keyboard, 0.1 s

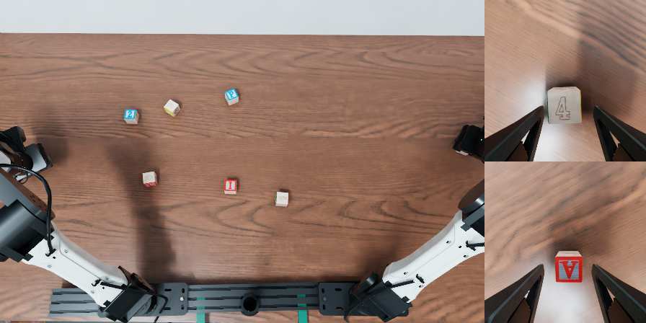R 605 859 355, 15 93 34, 90 2 -44, 63. L -553 871 309, -15 93 32, 88 -2 48, 62. Camera 892, 0 94 34, 100 0 0

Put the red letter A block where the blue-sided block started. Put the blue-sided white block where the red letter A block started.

R> a2 r13 s4 L> d2 r13 s4
